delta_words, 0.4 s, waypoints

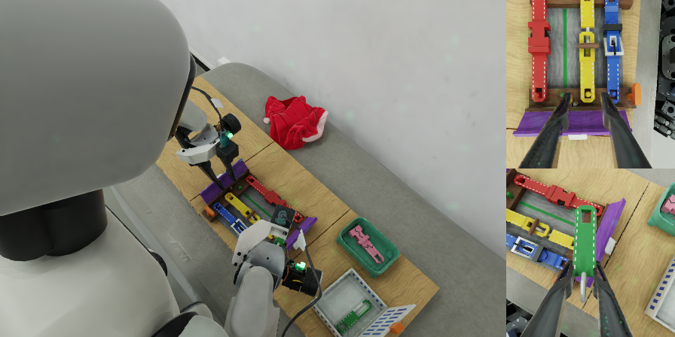R 47 621 248, 25 70 67, 93 2 -36, 17. L -53 635 382, 43 80 -42, -69 -1 -72, 27. Camera 755, 0 84 55, 100 0 0

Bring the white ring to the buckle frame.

R left 4 up 3 away 7 tipaway 1 ccw 5 tipright 1 close 17 L right 0 tipaway 0 open 1
